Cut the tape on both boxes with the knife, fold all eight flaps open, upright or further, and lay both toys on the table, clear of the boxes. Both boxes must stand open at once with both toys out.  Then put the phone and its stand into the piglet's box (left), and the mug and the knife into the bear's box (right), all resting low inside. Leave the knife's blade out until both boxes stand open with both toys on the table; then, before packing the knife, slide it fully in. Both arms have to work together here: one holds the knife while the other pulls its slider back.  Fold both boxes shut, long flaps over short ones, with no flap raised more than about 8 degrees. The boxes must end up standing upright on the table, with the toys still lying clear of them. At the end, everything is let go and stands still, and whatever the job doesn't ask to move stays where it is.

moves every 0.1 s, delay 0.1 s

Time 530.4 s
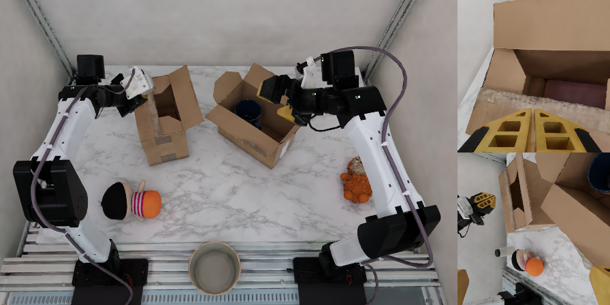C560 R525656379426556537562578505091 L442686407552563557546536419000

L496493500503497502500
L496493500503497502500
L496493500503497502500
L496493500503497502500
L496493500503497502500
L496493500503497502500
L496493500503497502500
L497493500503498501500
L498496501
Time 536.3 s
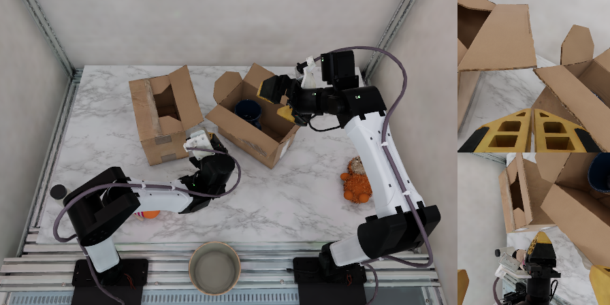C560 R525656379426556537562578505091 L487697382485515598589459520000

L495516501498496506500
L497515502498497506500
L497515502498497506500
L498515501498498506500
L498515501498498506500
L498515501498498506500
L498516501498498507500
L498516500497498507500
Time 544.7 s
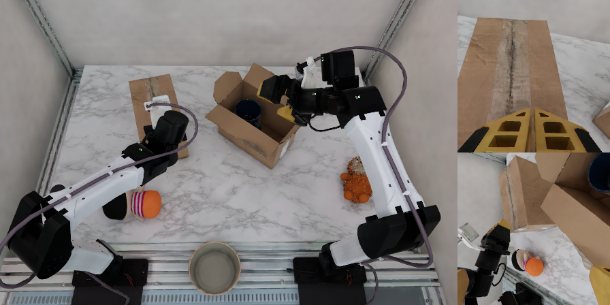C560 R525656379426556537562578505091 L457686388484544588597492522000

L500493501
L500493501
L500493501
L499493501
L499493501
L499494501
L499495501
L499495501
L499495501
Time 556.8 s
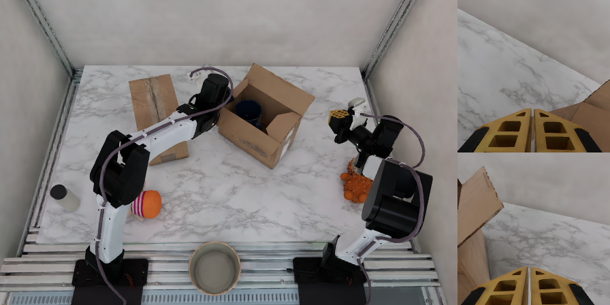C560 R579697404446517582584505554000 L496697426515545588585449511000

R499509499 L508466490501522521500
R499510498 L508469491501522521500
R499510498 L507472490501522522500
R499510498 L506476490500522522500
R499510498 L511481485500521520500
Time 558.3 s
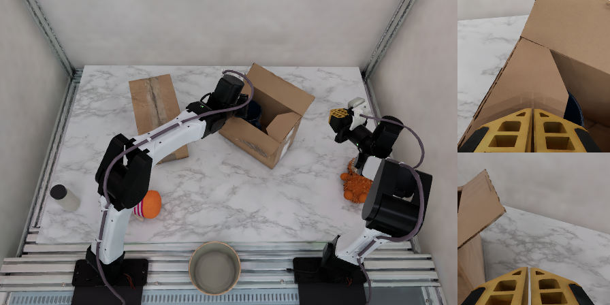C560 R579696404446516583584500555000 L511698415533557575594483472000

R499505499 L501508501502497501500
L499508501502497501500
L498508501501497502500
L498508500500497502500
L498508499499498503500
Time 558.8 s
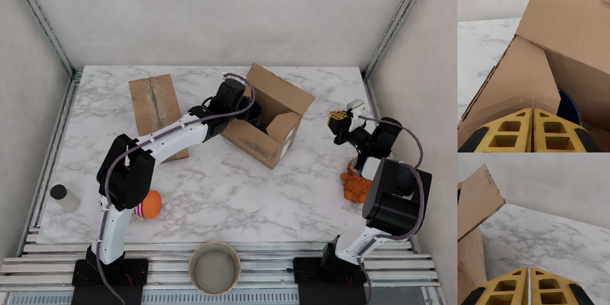C560 R579698404446517582584502555000 L513699416534554577594482471000

L497495498499498503500
L495483497499498503500
L495482497499498503500
L496473497499498503500
L496467497500498502500
L496466498
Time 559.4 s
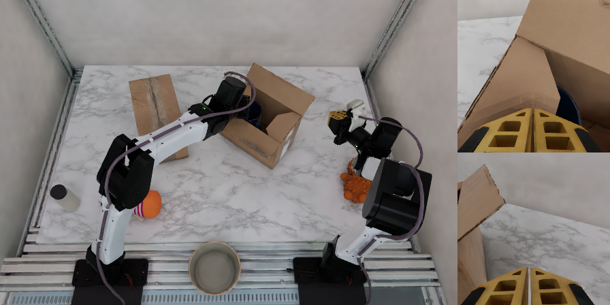C560 R579698404446517582584502555000 L512697415533556576594483472000

L496469497
L495471496500498502500
L495471495
L495472496
L495474495
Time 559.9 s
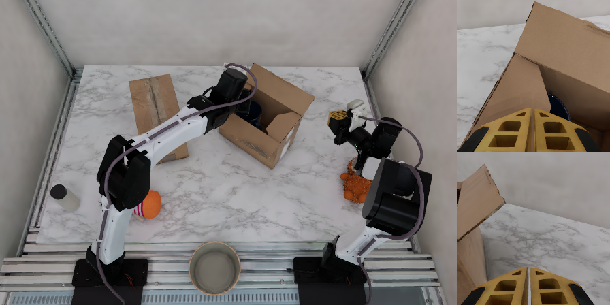C560 R579698404446517582584502555000 L513691416533556576594483472000

L495475495
L494480498
L494484500
L494485500
L495485500
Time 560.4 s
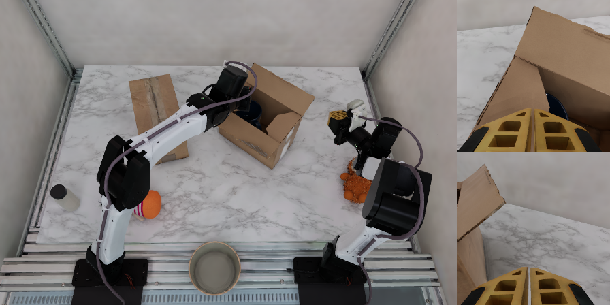C560 R579698404446517582584502555000 L512690416533556576594483472000

L496485499
L496485499
L496485499
L496485499
L496485499
L495486500
L495489500
L496493499
L497494498
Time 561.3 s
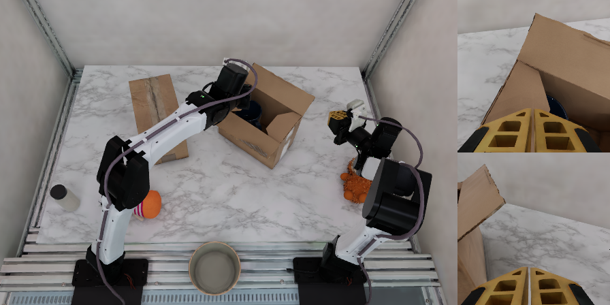C560 R579698404446517582584502555000 L512688416531556576595484473000

L498494499
L499493499
L499493499
L499493499
L499492499
L499492499
L499492499
L499492499
L499492499
L499492499
L499492499
L499492499
L499492499
L499492499
L499493499
R492505512 L503488492506502498500
R484510524501500501500 L506484484511504497500
R482511529 L508482480513505497500
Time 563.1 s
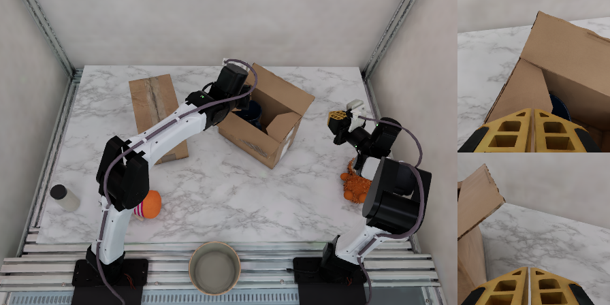C560 R578700404445517582583502556000 L511688415530557577595485473000

R485503531502503500500 L511475476517506495500
R490494530504505500500 L512471475520507493500
R492491530505505500500 L507472471522506492500
R490495529504505500500 L505471469523506491500
R489497527501505501500 L501472468524505491500
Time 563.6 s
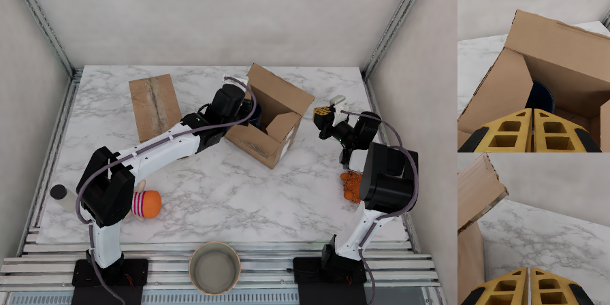C560 R569705413442517580581502558000 L513685403538545581593486465000

R488495526500505501500 L498474466523504491500
R491484520500505501500 L494481466522503492500
R494477514500505502500 L491488466521502492500
R498475507499505502500 L486497468519501494500
R499471502499504502500 L483503470517500495500
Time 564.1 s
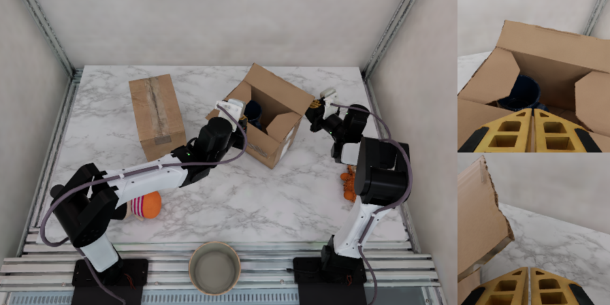C560 R563705418443517580582501558000 L511684388544527586590489457000

R499468501500504501500 L486500478514500496500
R499464500501503501500 L485502480512500496500
R498465500501503501500 L484506480511499497500
R497466499501503501500 L481513477510499498500
R494465495500503501500 L488509485507500499500
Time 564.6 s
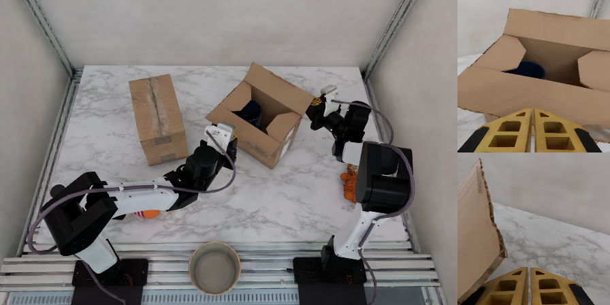C560 R563700417444518581583503556000 L505692378543519588590494457000

R492465491 L493500494505501498500
R489466487499502499500 L498491500505501497500
R488470484498502497500 L499493499505501498500
R487475482495502496500 L499494498504501498500
R487478482493502494500 L499495498504501499500
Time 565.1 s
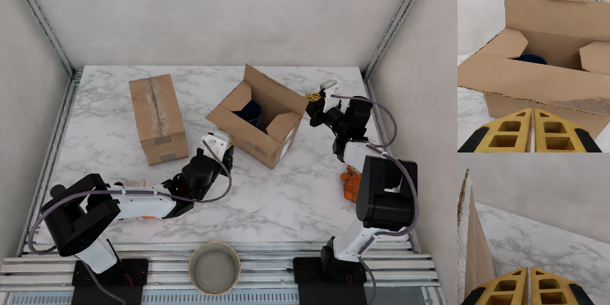C560 R559690413444518581582501557000 L504694376543517589590494457000

R487486480490503493500 L499497498503501499500
R486491479489503493500 L499497498503501499500
R486500477488502493500 L499497498503501499500
R487508476488502493500 L498497498503501499500
R490513478489503494500 L499497498503501499500
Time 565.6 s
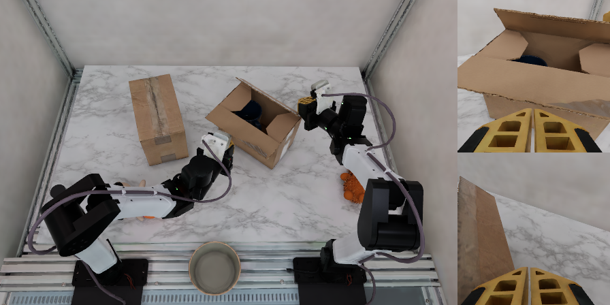C560 R553688406446531578582501557000 L504694376543516589590494457000

R491515478491503494500 L499499497
R493516481494503495500 L498500497
R495517484496503495500 L498501497
R497520489496503496500 L498502498
R499521493497503496500 L498502497
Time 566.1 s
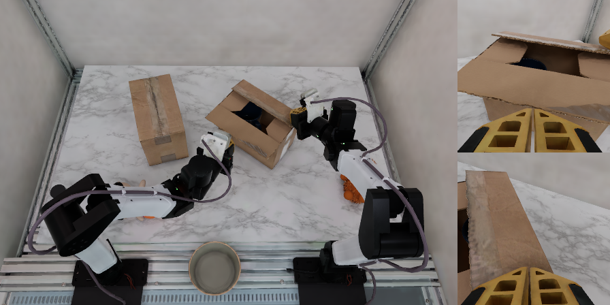C560 R549695400448540575582501557000 L504693376543515589590493457000

R501519496499503497500 L498502498
R502520498499503498500 L498502497
R502519497498502498500 L498502497
R502519497496502498500 L498502497
R502519496495503498500 L498502498
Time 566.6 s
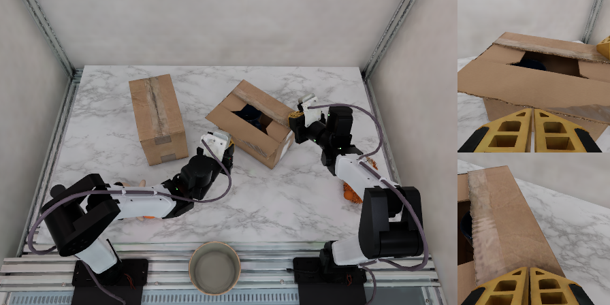C560 R548697400448538576582499557000 L504693376544514589590493457000

R502519495494503498500 L498502498
R502504494494503498500 L498502498
R502491494493502498500 L499501498
R502490494493502498500 L499501498
R502481493494502498500 L499501498
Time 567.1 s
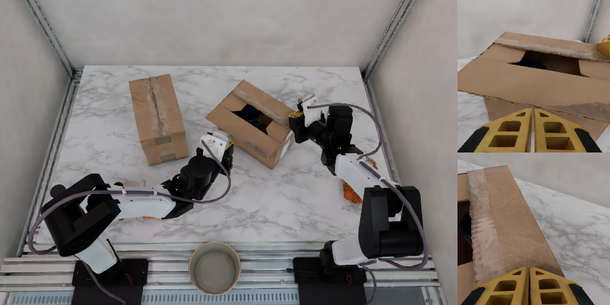C560 R548697400448540576583500556000 L503693376544514589590494457000

R502473494497502498500 L499501498
R502469495499502498500 L499501498
R502467497 L499501498
R502471496 L499501498
R502475496 L500501498
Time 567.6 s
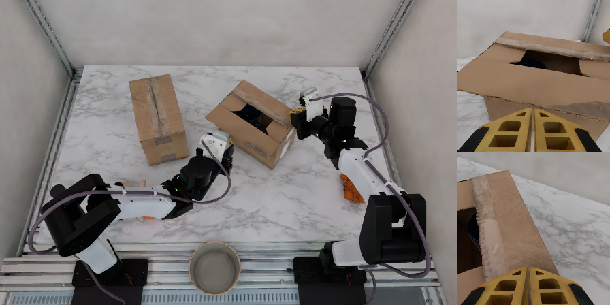C560 R548691399449543574583502556000 L503693375544514589590494457000

R502476496
R502475497502502499500
R501474497502502499500
R502475497503502499500
R503478498502503500500
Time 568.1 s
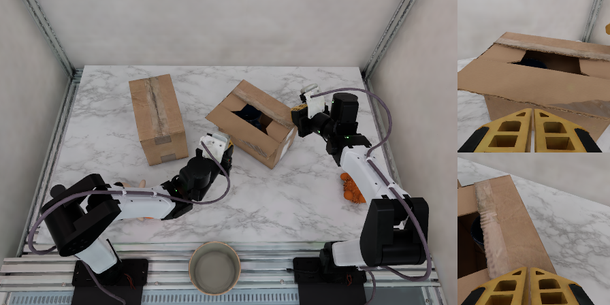C560 R548688399449545573583502556000 L503693375544513589590495457000

R503482498502503501500
R503483499502503501500
R503483499502502500500
R503483499502502500500
R503483499502502500500
R503483499502502500500
R502482499502502501500
R502484499503502500500
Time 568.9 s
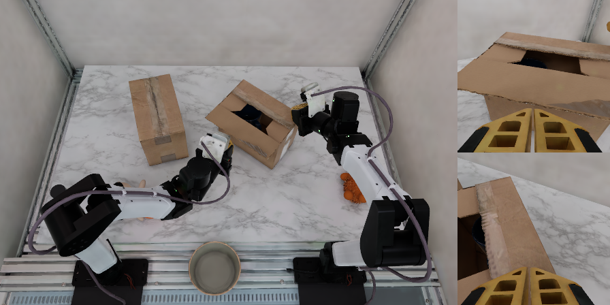C560 R548687399449545573583502556000 L503693375544513589590495457000

R502488498502502500500
R502494499
R503496499
R502495499
R503495500
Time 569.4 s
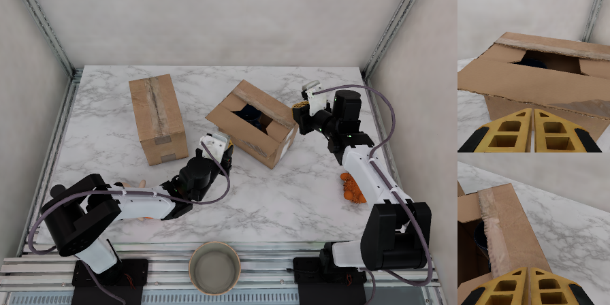C560 R549685398449543574583501556000 L503693375544513589590495457000

R502495500
R502495500
R502495500
R502495500
R502495500
R502495500
R502495500
R501495499
R501496500
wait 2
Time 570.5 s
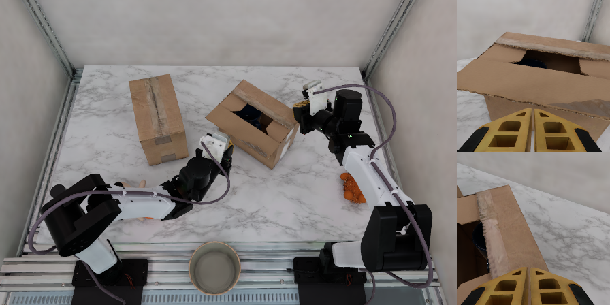C560 R549684398450543575584501555000 L503693375544513589590495457000

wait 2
R512495492503499502540 L500509501
R524491484506497504540 L500519501
R525491481507496504540 L500522501
R524498474506493505527 L502530503
R518503470506490505519 L502533503
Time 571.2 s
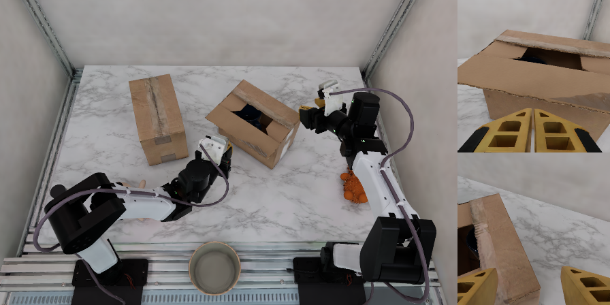C560 R558678396452537579586501552053 L503696375544512589590494457000

R511506475505490504506 L502526503
R512502472508490504500 L503525505
R511499468510489503500 L505522508
R508502473508490503500 L504518507
R507500470510490502500 L508514512501501500500
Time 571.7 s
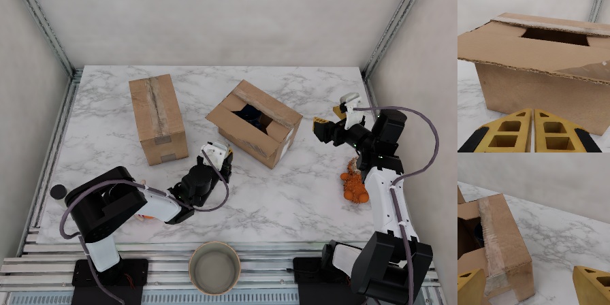C560 R568677386447529580584503554065 L503705376543513589590495457000

R506501466511488502500 L513505517
R503506472507490503500 L517508522501501501500
R497507483503492503500 L520511525499501503500
R490509493501492502500 L518508523499501503500
R491511495500493501500 L515507520498501503500
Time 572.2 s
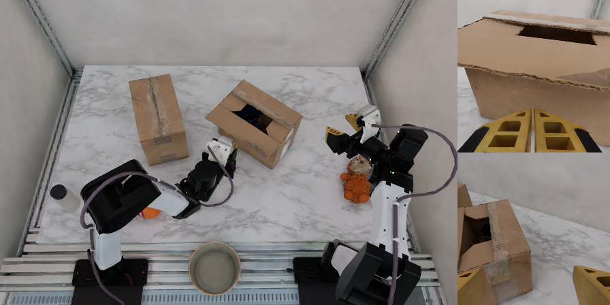C560 R573674379444521580582501557065 L507706381544511589590495457000

R492512496500494501500 L510499514497501504500
R493512496500495501500 L507493509497501504500
R493512497500495501500 L505488506497501504500
R494512497500495501500 L504478505498501503500
R494512497500495501500 L506470508
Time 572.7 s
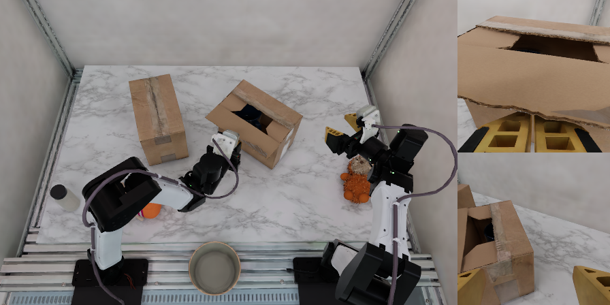C560 R572674378443520579581501558065 L509704385544513589590496457000

R494513497499495501500 L507468510
R494513497499496501500 L508472512497500501500
R494513497499496501500 L508476512494500501500
R494513497499496500500 L505480512489497504500
R494513497499496500500 L502482511484495507500
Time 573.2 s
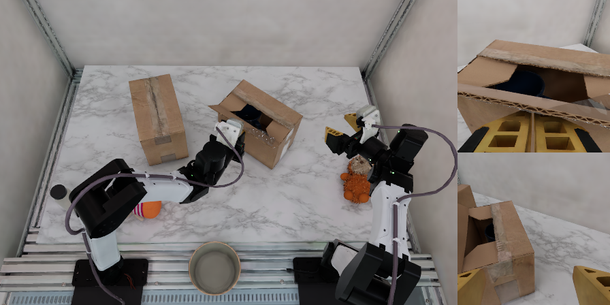C560 R572674378442520579581501559065 L512694388543514589590496457000

R494513497499496501500 L500489510479494510500
R494513497499496501500 L499496509475493513500
R494513497499496501500 L500506509476494513500
R494513497499496501500 L501514509477496513500
R494513497499496501500 L503524514482497511500
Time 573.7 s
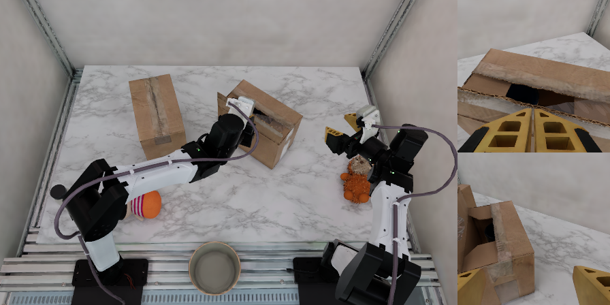C560 R572674378442520579581501559065 L516683392540532586591495459000

R494513497499496501500 L507534519485498511500
R495511498499496500500 L510539521488498510500
R496507499500497500500 L512535522490499508500
R498504500 L512536521492500506500
R498504500 L512537520494500505500
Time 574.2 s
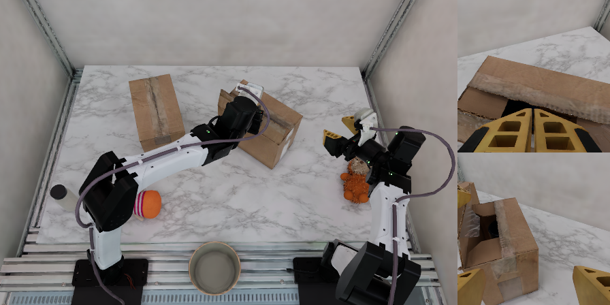C560 R571676377440520578580502561065 L521682399537539585592496462000

R499504500 L508547515493500505500
R499504500 L506556512493499506500
R499504500 L503560508493500506500
R499504500 L501560506493500506500
R499504500 L500549505495500504500
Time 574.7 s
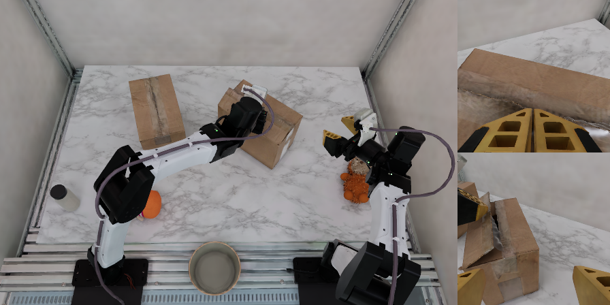C560 R571676377440520578579502561065 L523692403536542583592497462000

R499503501 L500538505497499502500
R500502501 L500529505497499501500
L500525505497499502500
L499512504496499503500
L498499503496499503500
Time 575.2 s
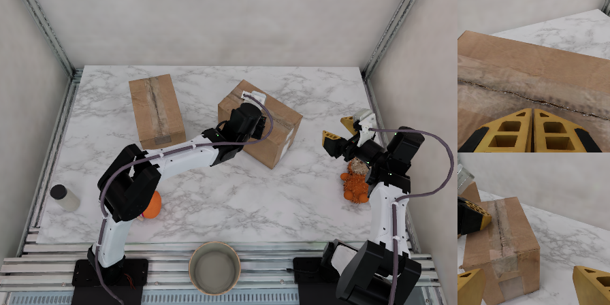C560 R571677377439520577579502561065 L523697403536543583592497461000

L498488503496499503500
L498478502496500502500
L498477502497500502500
L496478501497499502500
L495478500497499502500
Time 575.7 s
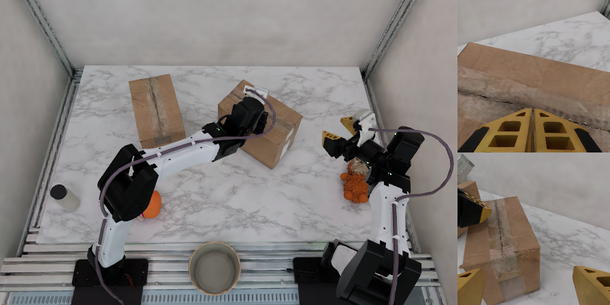C560 R571677377439520577579502562065 L524693404535544582592498461000

L495477500
L495478499
L494479499
L495479499
L495477500
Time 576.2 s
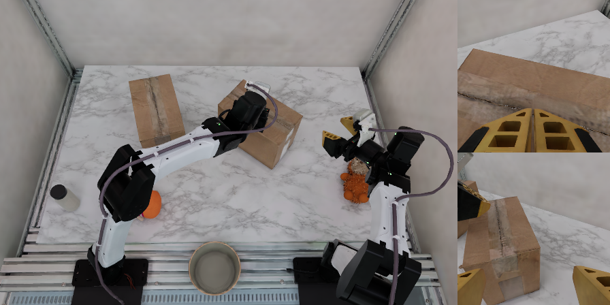C560 R571677377439520577579502562065 L524689404535547581592499461000

L497480499
L499485498500498498500
L498487498
L498488498
L496488500
L496488500
L496488500
L497488500
L496488500
L496488500
L496488500
L497488500
L497488499
